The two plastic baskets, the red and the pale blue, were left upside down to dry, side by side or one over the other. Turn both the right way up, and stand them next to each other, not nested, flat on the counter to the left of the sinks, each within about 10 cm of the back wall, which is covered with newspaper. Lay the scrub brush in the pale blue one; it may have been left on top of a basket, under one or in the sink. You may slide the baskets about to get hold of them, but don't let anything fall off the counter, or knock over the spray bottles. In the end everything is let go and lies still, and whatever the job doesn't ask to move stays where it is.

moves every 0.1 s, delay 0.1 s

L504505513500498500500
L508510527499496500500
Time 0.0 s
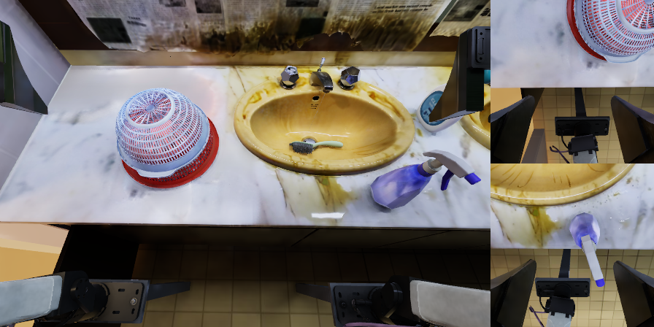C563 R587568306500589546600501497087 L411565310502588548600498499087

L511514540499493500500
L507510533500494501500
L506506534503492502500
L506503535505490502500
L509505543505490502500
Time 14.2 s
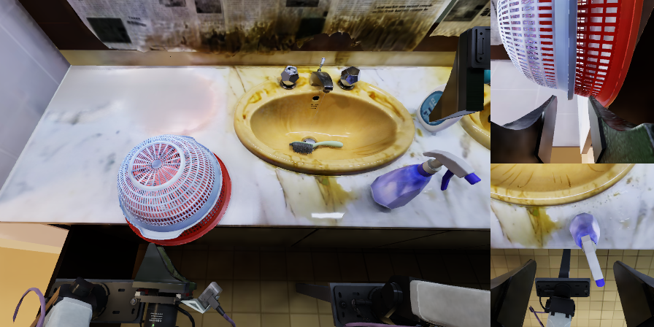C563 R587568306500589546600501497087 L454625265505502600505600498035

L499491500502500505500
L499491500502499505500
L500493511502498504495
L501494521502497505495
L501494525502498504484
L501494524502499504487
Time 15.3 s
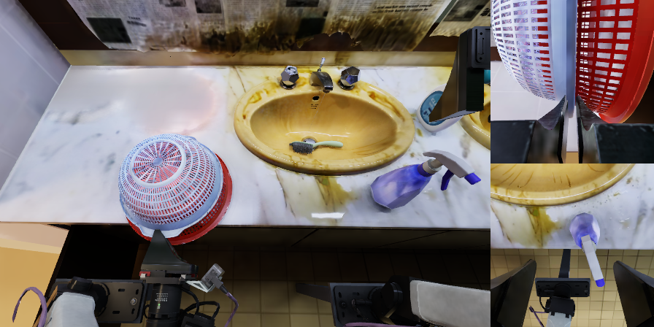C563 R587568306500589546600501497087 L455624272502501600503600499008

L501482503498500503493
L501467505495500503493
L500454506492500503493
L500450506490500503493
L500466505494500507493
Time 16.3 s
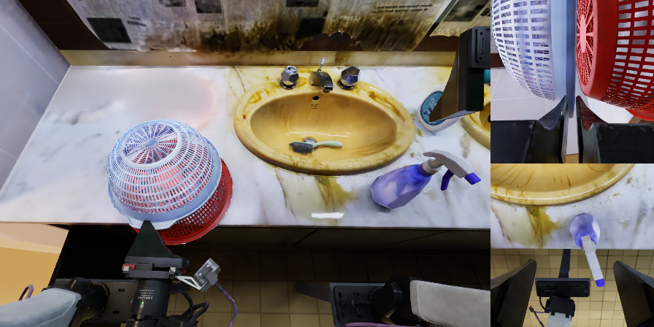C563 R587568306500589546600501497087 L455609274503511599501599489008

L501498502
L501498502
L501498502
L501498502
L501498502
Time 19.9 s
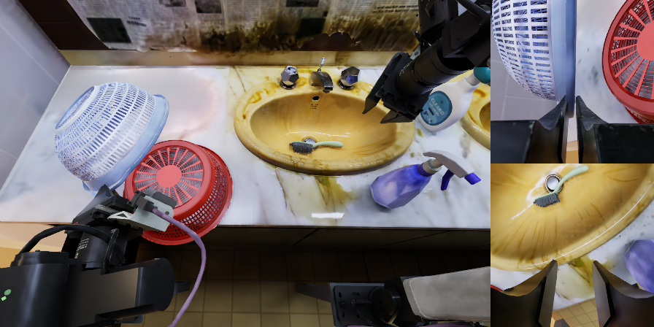C563 R574597331515589543581514443039 L439591286486520597554584490008

R496538524504523501500 L501493513500495481493
R497535521504521501500 L502495513500496482493
R497539521504522501500 L503495514501496480493
R497541519504523501500 L503496516501497479493
R498538518504521501500 L504497515501498480493
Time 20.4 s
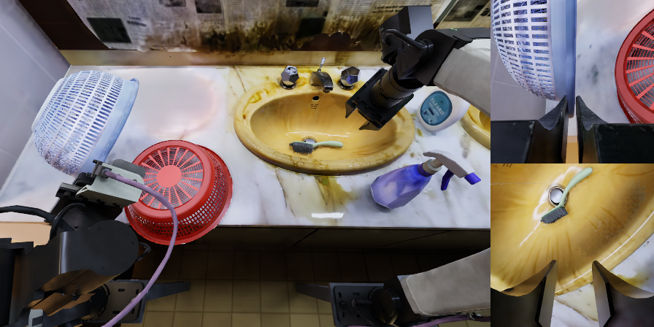C563 R571611337520589541565519427039 L433587290479523595569572498008

R497541517504521501500 L505497517502499478493
R498542517504522501500 L506497519503499477493
R498539516504521500500 L507497520504500478493
R497542515504521500500 L508497522506501477493
R497543515504522501500 L510495524508502476493
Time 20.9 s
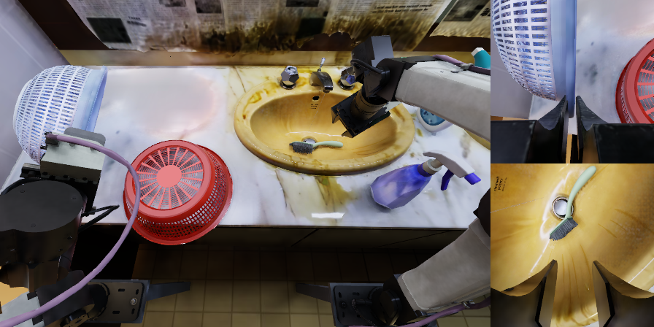C563 R569624343525589538548523415039 L426585294472526592581559508008

R498541513504520500500 L511494524509502477493
R499544512504521500500 L511491526510503476493
R498545512504522500500 L511490529512504474493
R499542511504521500500 L511489528513504475493
R498544510504521500500 L512488531515505475493
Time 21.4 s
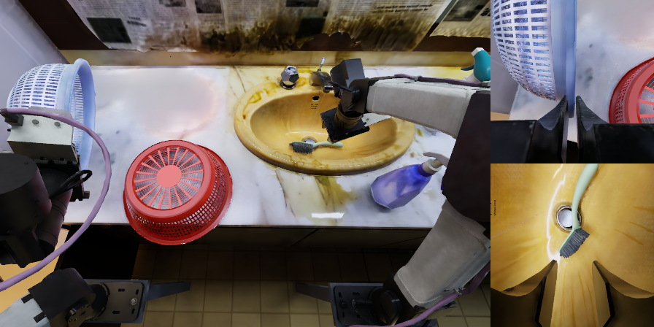C563 R566640348530589535524528407039 L420586299468529590589541518008

R499544511505522500500 L514487533516506474493
R499540510505520500500 L513485533517505474493
R501528506504515499500 L512484537519505472493
R503513505503510498500 L511485541521506470493
R504503504503506497500 L508486544522506468493
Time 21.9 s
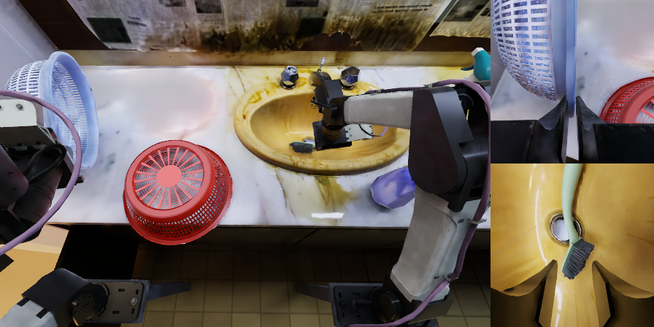C563 R564654351533589531504531405039 L415587305468530590594520527008

R504503502501504496500 L508484546524506467493
R504503500500503496500 L510479547525508467493
R504504500500502495500 L509476547527508468493
R504504500500502495500 L507474546528508468493
R504504499500501495500 L506473544528508469493
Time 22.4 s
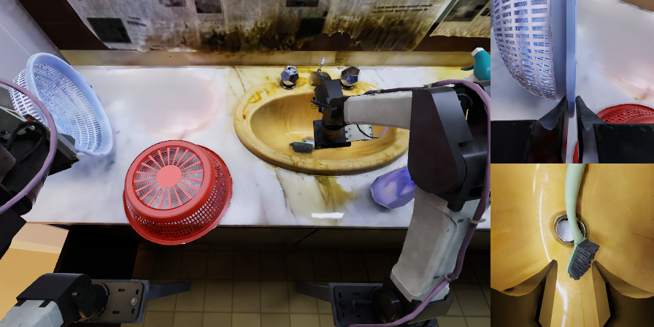C563 R564654352533589532501533406039 L408592315469532590592486537008

R504504499499501496500 L504471543528509469493
R504504499499501496500 L503470541529509470493
R504504498499501496500 L502469540529509471493
R504504498499501496500 L502467539529509472493
R504504498499501496500 L500467538529509473493
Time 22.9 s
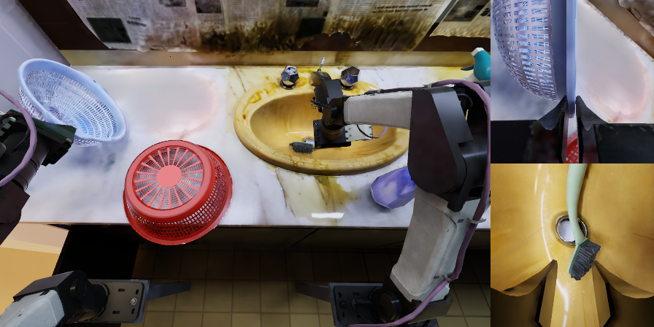C563 R564654352533589532501534406039 L401597325474532591578451539008

R504504498499501496500 L497466536529508474493
R504504498499501495500 L495465535530508475493
R503504498499501496500 L494464534530508476493
R502505498499501497500 L493463533530508477493
R502505498 L492463532529508477493
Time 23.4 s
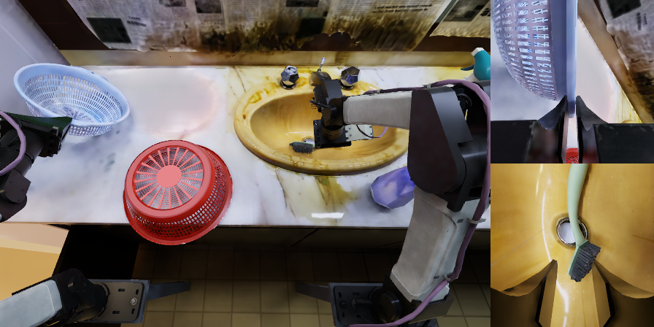C563 R564654352535588532501534406039 L393601334478528594553423535008

R502505498 L491463532528508477493
R502505498 L489464531528508478493
R502505498 L489466529528509478493
R501504498 L489466528528509479493
R500502499 L489467526528509479493
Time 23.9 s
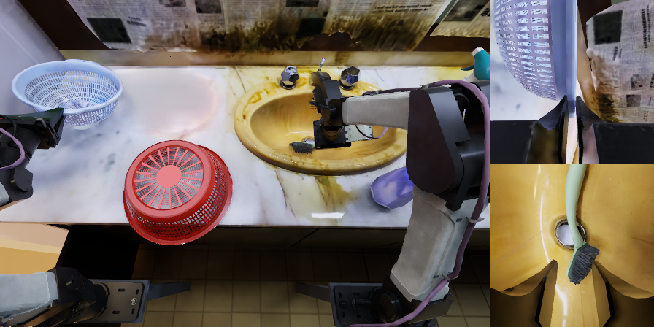C563 R565655352536588532501533406039 L383604343481520596522405524008

L489466524528509480493
L497473517525509487493
L504479511521509495493
L511483506519509502493
L513486504516509505493
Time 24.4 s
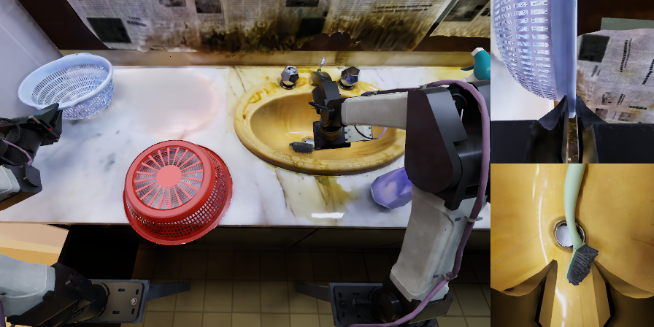C563 R565655352537588531501533406039 L376607349482512598497401512008

L513488503515509505493
L514486502513509505493
L514488501512509505493
L514490501511509505493
L514492500511509505493
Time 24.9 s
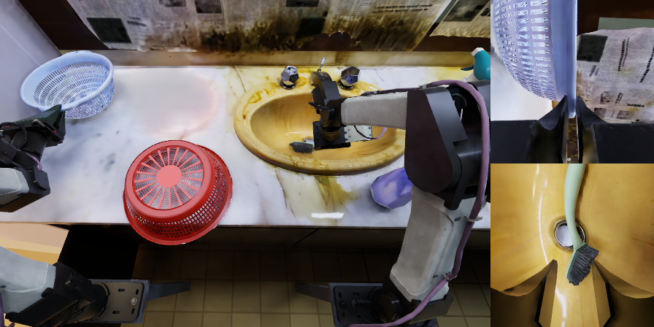C563 R565655352537587531501534406039 L376609350482507598497400507008

L514494500510508504493
L514495500509508504493
L514496499508508503493
L514495499508508503493
L514495499507508503493
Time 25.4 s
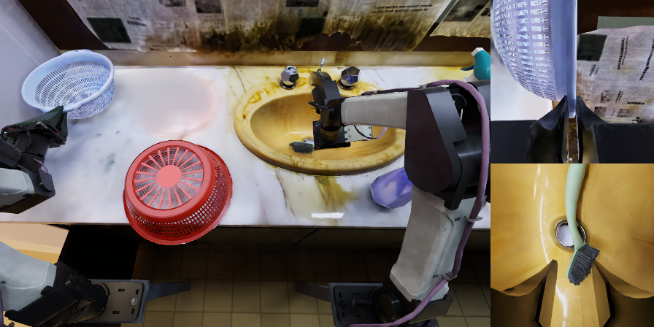C563 R565655352537587532501534406039 L376611350482504598499400504008

L514494499507508503493
L514494499506508503493
L514493499506508503493
L514494499506508502493
L514493499506508502493
L514493499506508503493
L514493499506508503493
L514494499506508503493
L514494499506508503493
L514493499506508503493
L514494499506508502493
L514494499506508502493
L514494499506508503493
L514493499506508503493
L514493499506508503493
L514493499506508503493
L514493499506508503493
L514494499506508502493
L513493499506508502493
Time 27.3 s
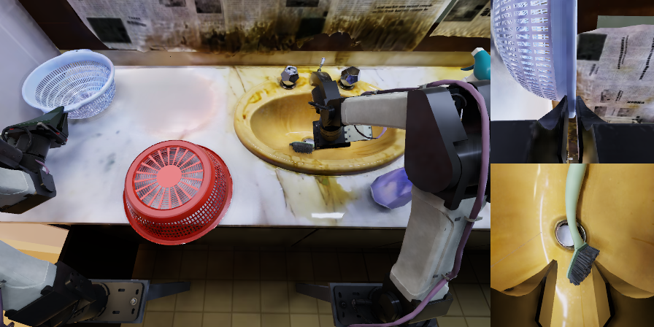C563 R565655352537587532501534406039 L376611350483503599499400503008

L511492499506507502493
L510492499505506502493
L509492499505505503493
L508492499505504503493
L507491499505504503493
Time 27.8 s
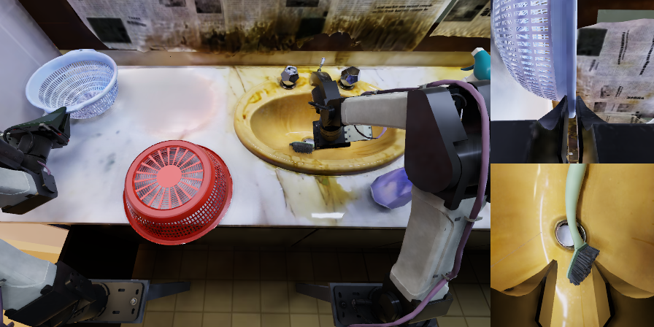C563 R565655352537587532501534406039 L377611350486503599499400503008

L507491499505504502493
R503512505499496501500 L507491499505504502528
R506524509498493502500 L507491499505504502528
R509533512498490503500 L507492499505504502523
R509534515498488504500 L507492499505504503500
R508525516500491504500 L508493487497503501500
R505517518502493504500 L508494476490503499500
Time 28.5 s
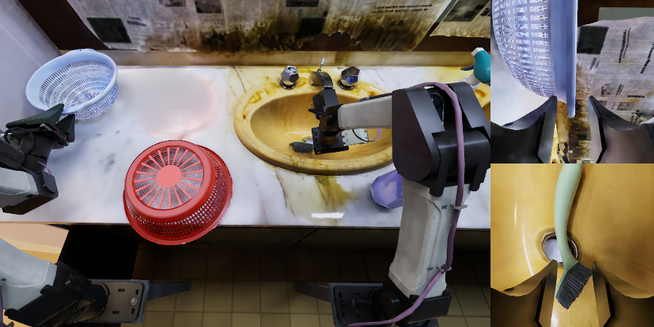C563 R567666353535589529507529404039 L378612350487503599498400503035

R502512516503494504500 L520491470485502504500
R502513514503496504500 L530485472486503512500
R503510510502497503461 L542489477486503519500
R502506508502497503461 L545499480484503523500
R501504503501497503480 L531506487487501518500
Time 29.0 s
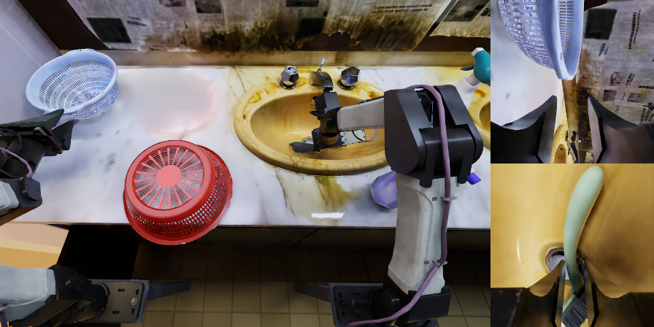C563 R568670358533589533510531405015 L387607340489517598506402517035

R501505499499498503490 L524506486488499520500
R501504500500498503491 L524507485488497522500
R501504500500499503492 L531503480488498526500
R501504500500499503492 L534496480490499528500
R501504500500498503492 L528497478490498529500
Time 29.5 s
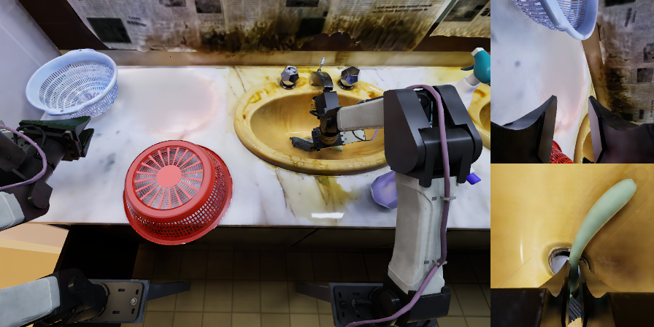C563 R568670358533588533511531406008 L403607335489527596530409530035

R501504500500499503492 L525501476489497529500
R500492499500499503492 L523503473488497530500
R499480497500499503492 L522503470487497530500
R498469496499499503492 L519503466487497530500
R497457496500499503492 L517503464487497530500
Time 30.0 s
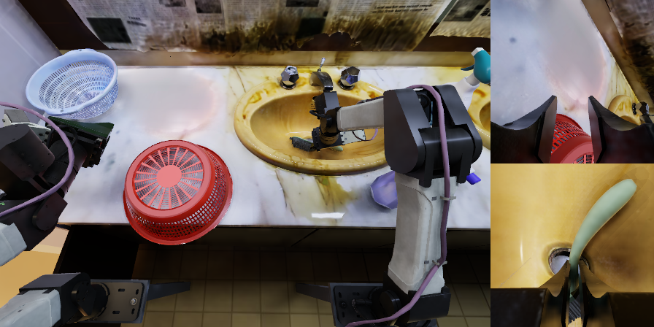C563 R568670358533589533511531405008 L419604327485532593559427535035

R497457499501499503492 L504502474491496523500
R497450502503499504492 L503499473491497522500
R496449501503499504492 L505494471491498523500
R496456501503499504492 L507489476495499518500
R495452501503499504492 L507484474496501519500
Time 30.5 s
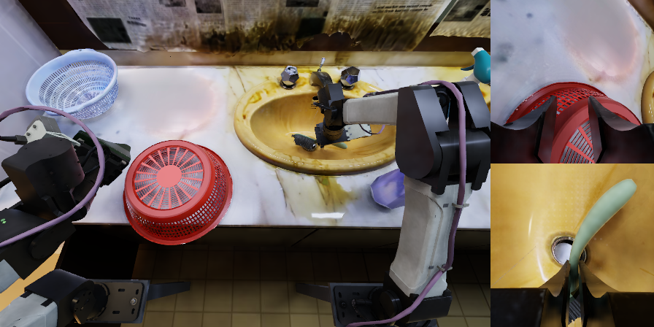C563 R569662356533589530511528405008 L429607315481541589578452539035

R494448501503499504492 L503488470494500521500
R494455501503499504492 L502489476495500517500
R494463502504499504492 L502488474495502518500
R494473502504499504492 L499490470494502520500
R494479501503499504492 L504489465494506522500
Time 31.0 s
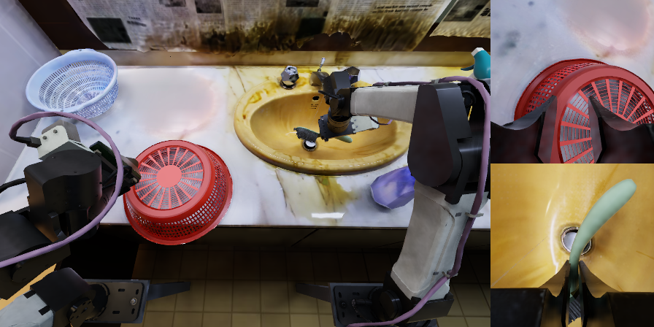C563 R569653356533589531511529405008 L435607305479545587589472536035

R494480501503499504492 L503487465495507523500
R494479502503499504492 L497488467496506523500
R494479502503499504492 L495488469496506524500
R494479503503499504492 L496488472498507524500
R494479503504499504492 L496489474498508524500
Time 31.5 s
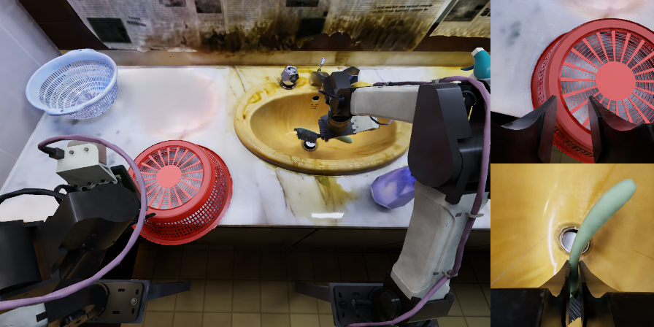C563 R569653355533589530511528405008 L442605293484548586598496520035

R494479504504499504492 L497490477499509524500
R494479504504499504492 L498488479501510524500
R494479504504499504492 L502488481502511523500
R494479504504499504492 L504489481503512523500
R494479504504499504492 L506490482504512523500
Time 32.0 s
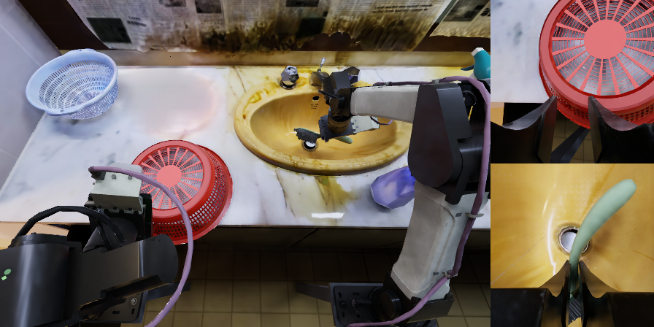C563 R569653355533589530511528405008 L448605282487551585597524500035

R494479504504499504492 L507491482505512523500
R494480504504499503492 L509494482505512523500
R496485503503499502492 L510496481506512522500
R498493501 L510500480507512523500
L510503479507512523500
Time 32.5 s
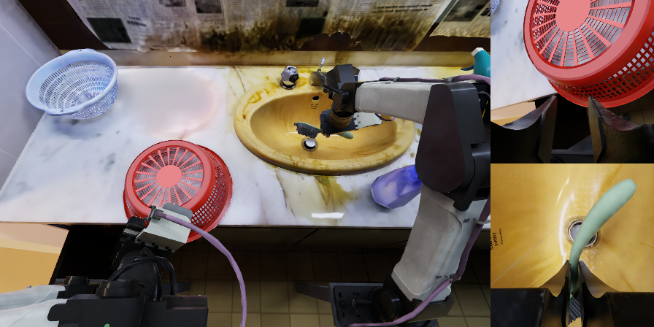C563 R568647356531589534511532406008 L456609271489549587582554480035

R499502499 L507506479508511524500
R499501499 L506509479508509524500
L502512480510508525500
L500513481511507525500
L496513485512506525500
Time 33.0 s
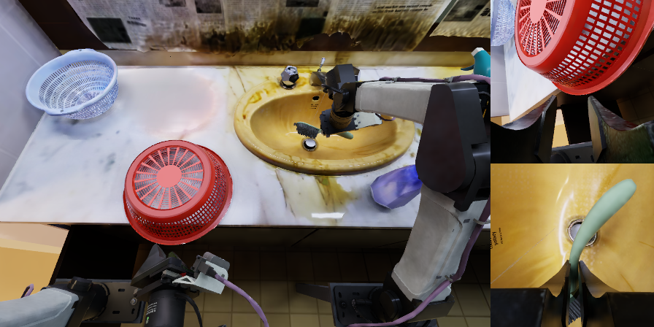C563 R567647356531589534511532406008 L461619262490538592559577475035

L495512488513506525500
L494511494514505525500
L494510497515505526500
L494508502515505526500
L495504504514505524500
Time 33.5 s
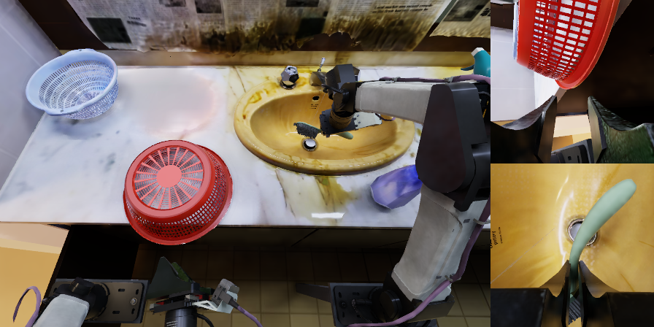C563 R567647356530589534511532406008 L460631258488521597534593484035

L497498505512505521500
L500494506510506518500
L503491507509507517500
L503490507509507516500
L504490507508506516500
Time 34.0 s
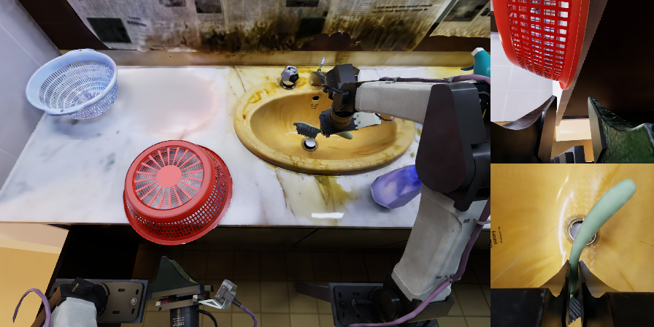C563 R567647356530589534511532406008 L458637259487511599518598492035

L504490507508506516500
L504490508508506516500
L503488507507505515500
L503485506506504513500
L503483504505504511500
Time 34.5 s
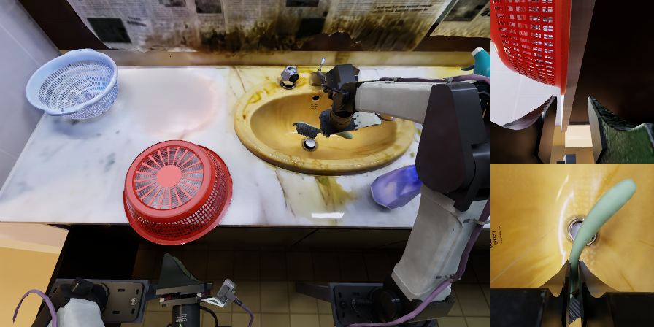C563 R567647356530589534511532406008 L458640261490506599510599495035

L503483503505504510500
L503483503505503511500
L502483503505503511500
L502483503505503511500
L502483503505503511500
L502483503505503511500
L502483503505503511500
L501483503505503511500
L501483503505503511500
L501483502505502510500
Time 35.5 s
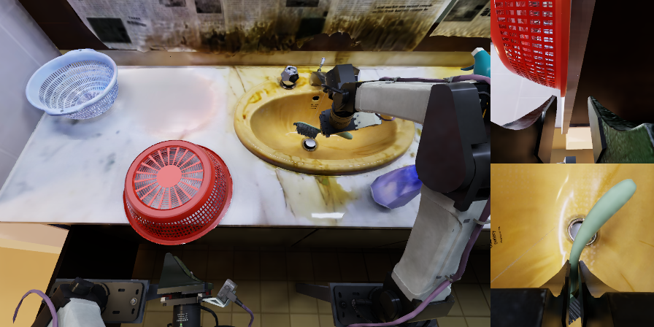C563 R567647356530589534511532406008 L459640261491505599509600496035

L501484502505502509500
L501484502504502509500
L501485502504502509500
L501485502504502509500
L501485502504502509500
L501485502504501509500
L500485502504501509500
L500485502504501509500
L500485501504501509500
L500485501504502509500
L500485501504502509500
L500485501504501509500
L500485502504501509500
L500484508504502509500
L499483514504502509500
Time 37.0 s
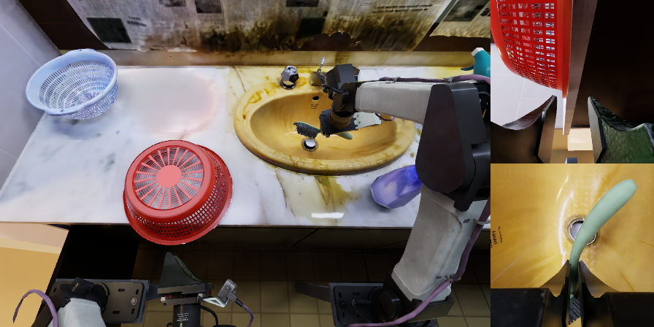C563 R567647356530589534511532406008 L459640261491504600508600497035

L498483520504502509500
L498483522503502508500
L499484522503503508482
L501486520502503506482
L503488514502504505471
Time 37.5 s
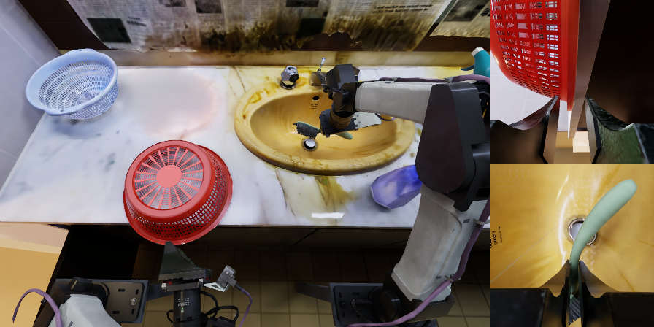C563 R567647356530589534511532406008 L458638268489502599505600499024

L503489508501504504482
L503489503501504504492
L503490502501504503493
L504491501501503503493
L503475503496504502493
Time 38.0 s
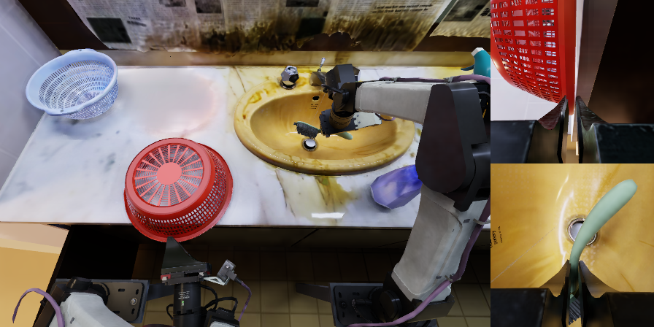C563 R567647356530589534511532406008 L458638271490501599503600499008

L503460505492503502493
L503446506488503501493
L504442507487503504493
L501459506491504509493
L498475504496504513493
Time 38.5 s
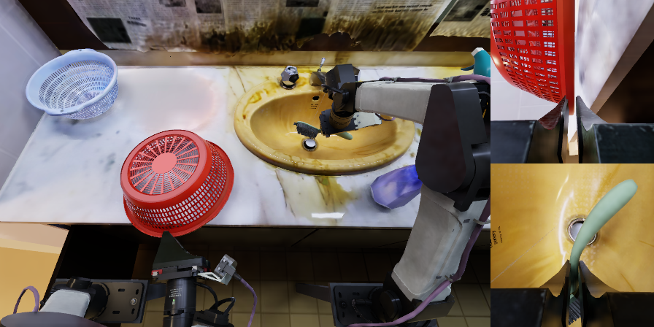C563 R567647356530589534511532406008 L459624272491515598514598486008

L498489503500504514493
L496492502501503512493
L496492502501503510493
L496492502502502509493
L496492502502502508493
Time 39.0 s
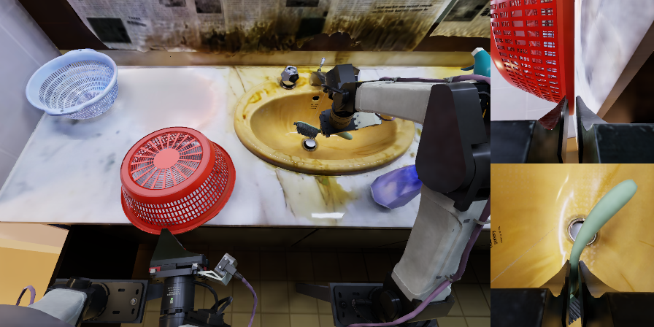C563 R567647356530589534511532406008 L460622272492518598509598483008

L496492502502502508493
L496492502502502508493
L496492502502502508493
L496492502502502508493
L496492502502502508493
L496492502502502507493
L497492502502502507493
L499493502501502506493
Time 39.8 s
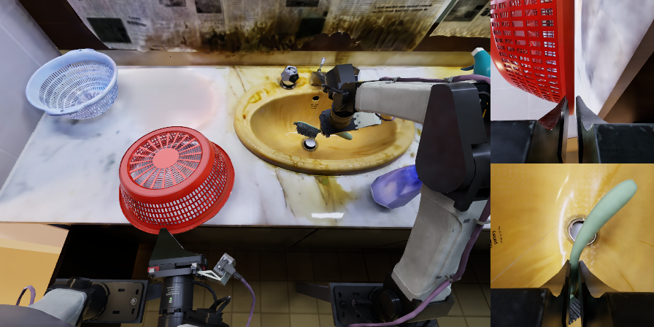C563 R567647356530589534511532406008 L459621272492518598507598483008

L500493501501502505493
L500493501501502504493
L500494501501502503493
L500494501502502503493
L500494501502502502493
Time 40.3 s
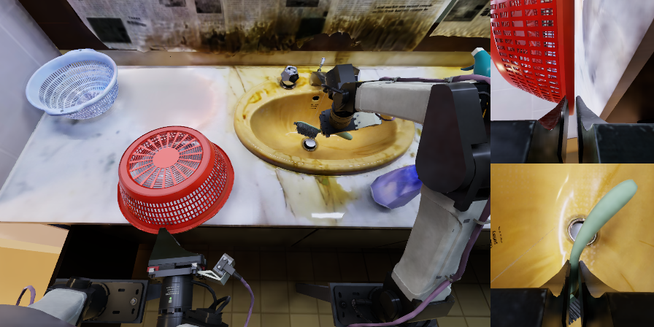C563 R567647356530589534511532406008 L458621272491517598504598483008

L501494501
L501494501501502502493
L501494501501502502493
L501494501
L501494501
L503482510503500494493
L507470518504499486493
L507470518504499485493
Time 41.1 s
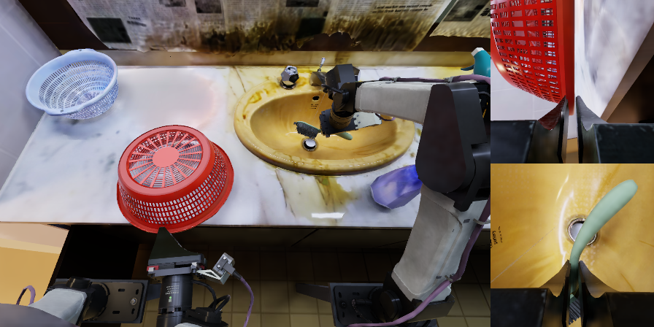C563 R567647356530589534511532406008 L458620274491517598505598483008

L510465519504500482493
L513465519505500480493
L514463521506498475493
L517463521507497470493
L520465519508497469493
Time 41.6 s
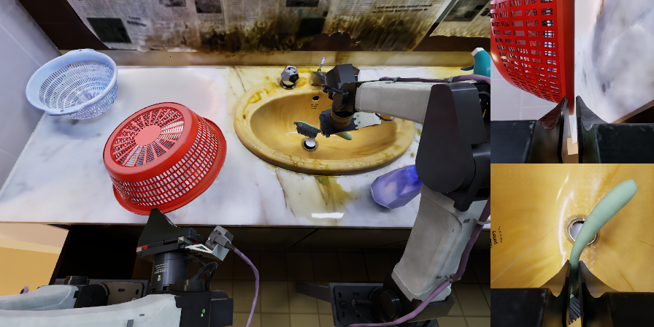C563 R567647356530589534511532406008 L457608281487518598527595486008

L521466518509497468493
L521467518510496467493
L520467518510495466493
L520466519511495464493
L520465519512495463493
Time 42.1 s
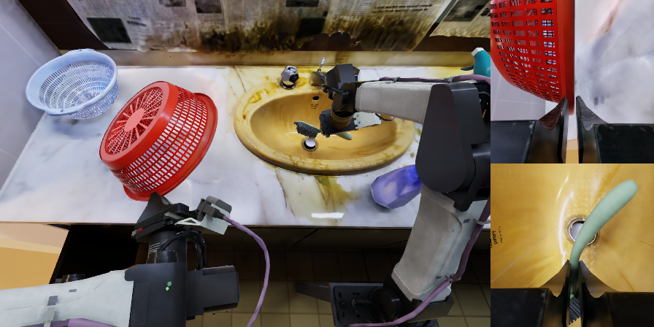C563 R567647356530589534511532406008 L460600287484519597554584493008

L520465519513494462493
L520465519513493462493
L519466520514493462493
L518466521514493461493
L517466521514492460493
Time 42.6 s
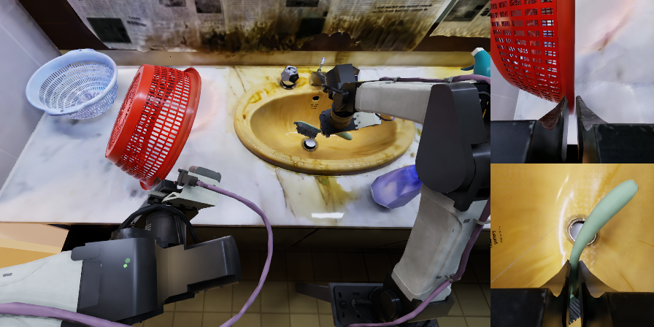C563 R567647356530589534511532406008 L462593292482518597578563502008

L515469521514492460493
L515473521514492461493
L515474522514493459493
L514477523514494458493
L513479523513494458493
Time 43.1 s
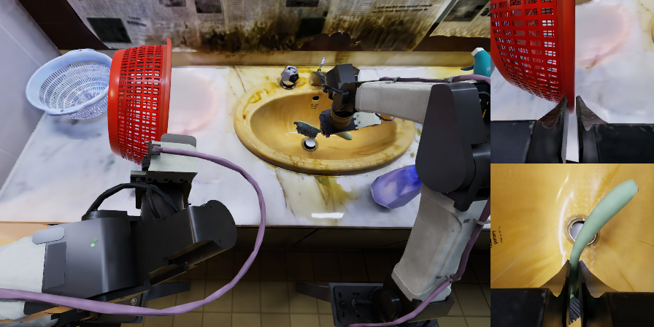C563 R567647356530589534511532406007 L463588299478516596593535515008

L515480525513496457493
L517480525513497456493
R491491492500499500493 L517481525513498456493
R483481485500497501493 L518480525514499457493
R480477482500496501493 L518479521514500460493
